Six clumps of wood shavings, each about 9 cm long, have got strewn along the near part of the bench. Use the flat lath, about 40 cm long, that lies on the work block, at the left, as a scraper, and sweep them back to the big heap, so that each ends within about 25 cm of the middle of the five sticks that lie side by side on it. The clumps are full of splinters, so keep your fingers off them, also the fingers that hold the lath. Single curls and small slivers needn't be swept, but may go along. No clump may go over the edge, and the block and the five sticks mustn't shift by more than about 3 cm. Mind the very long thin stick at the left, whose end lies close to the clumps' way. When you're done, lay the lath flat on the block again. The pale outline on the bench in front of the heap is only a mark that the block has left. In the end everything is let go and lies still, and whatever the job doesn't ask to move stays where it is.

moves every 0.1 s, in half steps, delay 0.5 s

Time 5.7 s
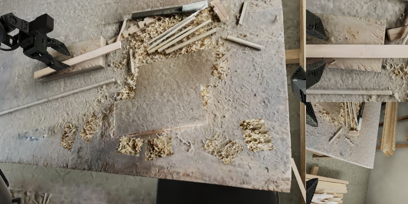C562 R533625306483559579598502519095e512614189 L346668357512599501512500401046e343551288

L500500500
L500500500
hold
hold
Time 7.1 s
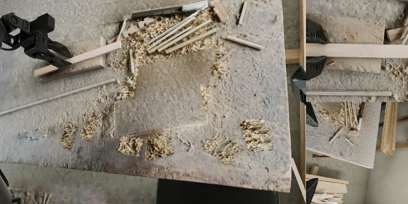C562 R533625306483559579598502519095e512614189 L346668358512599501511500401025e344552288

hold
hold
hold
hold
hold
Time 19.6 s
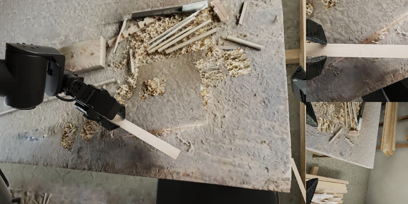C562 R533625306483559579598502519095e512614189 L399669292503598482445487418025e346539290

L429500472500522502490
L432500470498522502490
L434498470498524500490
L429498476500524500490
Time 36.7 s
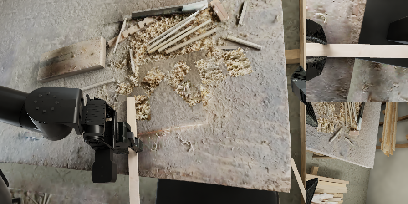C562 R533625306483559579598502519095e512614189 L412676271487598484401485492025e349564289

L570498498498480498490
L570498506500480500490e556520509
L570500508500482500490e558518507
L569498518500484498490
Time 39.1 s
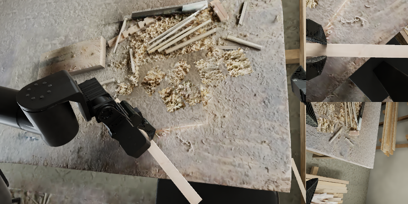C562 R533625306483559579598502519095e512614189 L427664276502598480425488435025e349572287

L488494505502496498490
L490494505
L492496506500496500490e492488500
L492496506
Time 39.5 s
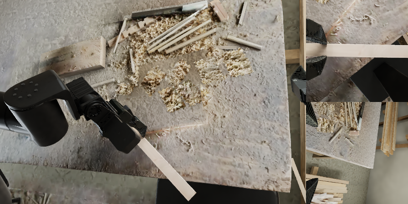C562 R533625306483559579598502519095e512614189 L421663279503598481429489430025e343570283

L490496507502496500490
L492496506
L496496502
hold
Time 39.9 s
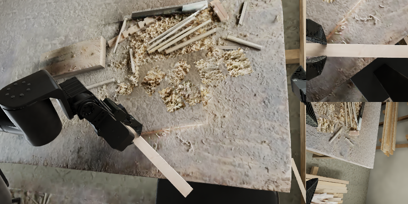C562 R533625306483559579598502519095e512614189 L419662279505598481431489429025e340568282

hold
hold
L494498508
L487498515500496500490
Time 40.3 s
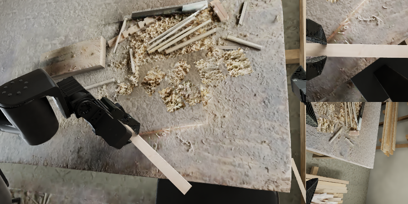C562 R533625306483559579598502519095e512614189 L418662280505598482432490427025e339567281

L468500536502488500490
L455500552502484498490
L451500555502482498490
L453498556502482500490
L451498557502482500490
L451498559504482500490
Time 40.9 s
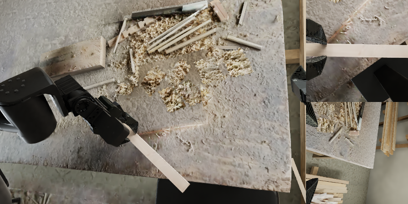C562 R533625306483559579598502519095e512614189 L415662282506598482434490426025e337566279

L449500559504482500490
L449500559502482498490
L447498559502482498490
L447498561504482500490
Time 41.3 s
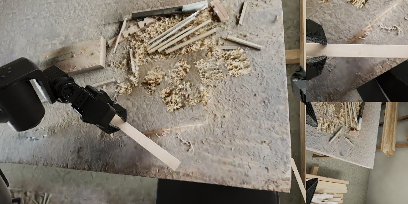C562 R533625306483559579598502519095e512614189 L406662292509598483443491418025e330563274

L449498559504482500490
L449498557504482500490
L449498559504482500490
L449498559502482500490
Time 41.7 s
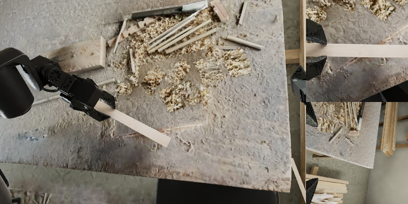C562 R533625306483559579598502519095e512614189 L397662302511598485452492413025e327560270

L449498559502482500490
L447498557502482500490
L447498557504482500490
L447498557504482500490
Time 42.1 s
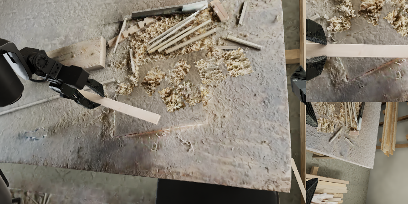C562 R533625306483559579598502519095e512614189 L387662313513599488463494407025e325559267

L447498557502482500490
L449498559502482500490
L453498558504484500490
L451498557504484500490
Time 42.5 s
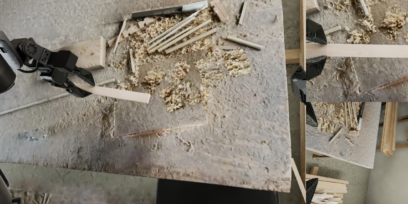C562 R533625306483559579598502519095e512614189 L376662325514599492475495403025e325558268

L451498557502482500490
L451498557502482500490
L451498555502482500490
L451500553502482500490
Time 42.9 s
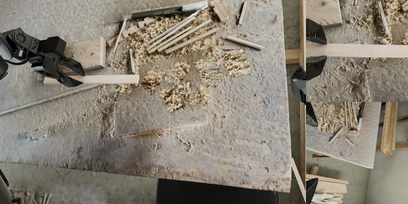C562 R533625306483559579598502519095e512614189 L367662334515599494486497401025e325558269

L455500548502484500490
L472502531500490500490e517498521
L479508525500492500490e517500519
L477510527502494502490
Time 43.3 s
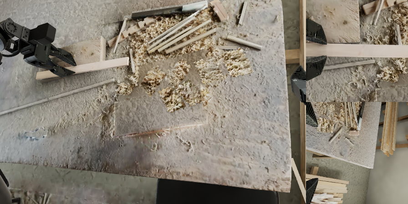C562 R533625306483559579598502519095e512614189 L356661347516599498500498400025e328559272

L479510523502494500490
L489518511
L496520506
L498518502
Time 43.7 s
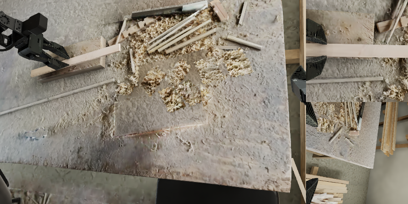C562 R533625306483559579598502519095e512614189 L350662354516599500508499400025e331560276

L498516500
L500514500
L502512500
L502512500
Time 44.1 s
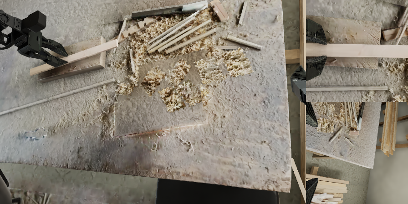C562 R533625306483559579598502519095e512614189 L346664357516599502510500401025e334562279

L500512500
L500510500
L502506500
hold
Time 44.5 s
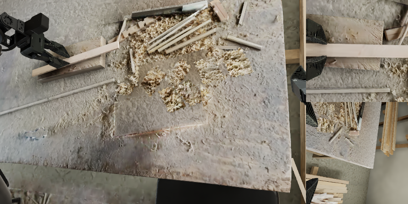C562 R533625306483559579598502519095e512614189 L346667358516599502510500401025e336563279

hold
hold
hold
hold
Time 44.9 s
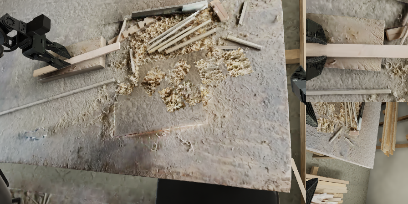C562 R533625306483559579598502519095e512614189 L346668358516599502510500401025e336564280

hold
hold
hold
hold
L502502498500498500516
L502502498500498500516
L502502498500500500514
L496500500500500500506
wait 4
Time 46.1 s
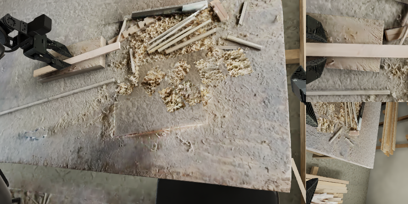C562 R533625306483559579598502519095e512614189 L347669358516599502511500401036e337564280

L500490500500500500511
L500480500500500500511
L500458500500500500516
L502444498500500500511
L505438490502500500515
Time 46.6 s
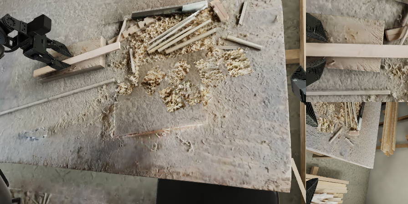C562 R533625306483559579598502519095e512614189 L346669358516599502511500401039e336564280

L507440482502502500511
L509440476502502500515
L509442476502502500510
L509456482502502498514
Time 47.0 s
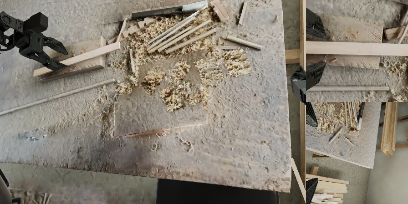C562 R533625306483559579598502519095e512614189 L346664356516599501512499401052e334561278

L507466490502500498510
L504482496502500500507
L504490502
L502496504
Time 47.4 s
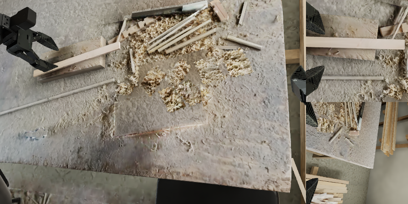C562 R533625306483559579598502519095e512614189 L347653352515599501511499401068e328556273

L500496504
L500496504
L500496504
hold
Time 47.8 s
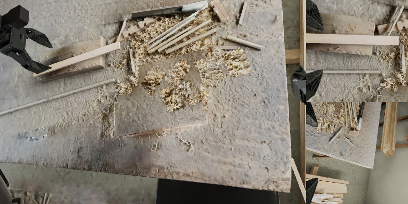C562 R533625306483559579598502519095e512614189 L348648349515599501511499401079e325553269

hold
hold
hold
hold
hold
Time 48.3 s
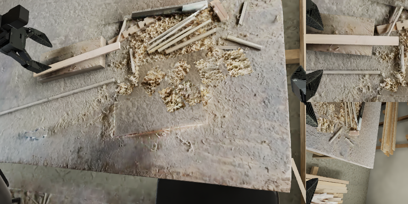C562 R533625306483559579598502519095e512614189 L348647350515599502511500401079e325553269

hold
hold
hold
hold
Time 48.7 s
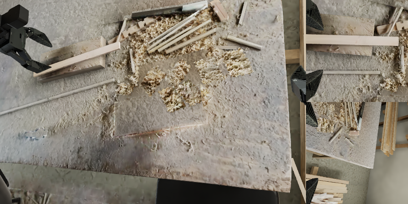C562 R533625306483559579598502519095e512614189 L348647350515599502511500401079e325553269

hold
hold
hold
hold
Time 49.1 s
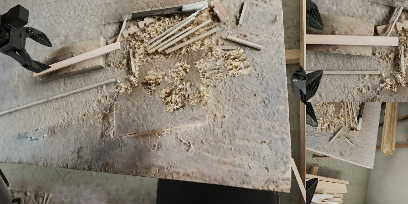C562 R533625306483559579598502519095e512614189 L348647350515599502511500401079e325553269

done
